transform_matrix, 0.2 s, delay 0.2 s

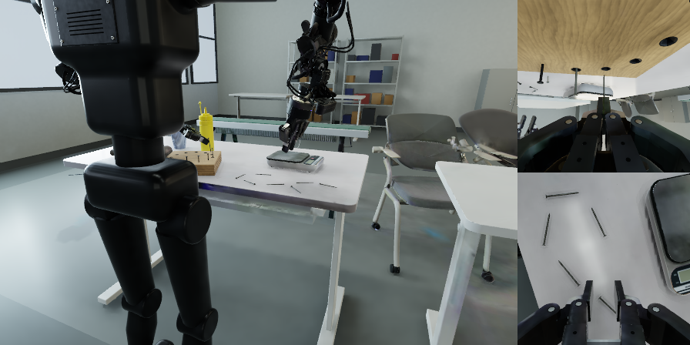R 321 -298 118, 16 30 -94, 96 -27 8, 25. L 370 56 98, 48 -68 -55, 82 57 0, 1. Camera -575 -596 339, 87 39 -31, 41 -91 0
right matrix: 0.232 0.959 0.165 0.321 0.915 -0.272 0.296 -0.298 0.329 0.082 -0.941 0.118; gripper: 0.025
left matrix: -0.313 0.819 0.481 0.370 0.450 0.574 -0.684 0.056 -0.836 0.002 -0.548 0.098; gripper: 0.001

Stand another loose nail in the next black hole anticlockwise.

right matrix: 0.171 0.983 0.072 0.325 0.982 -0.176 0.062 -0.409 0.073 0.060 -0.995 0.087; gripper: 0.026
left matrix: -0.310 0.820 0.480 0.371 0.452 0.572 -0.685 0.056 -0.837 0.005 -0.548 0.098; gripper: 0.000
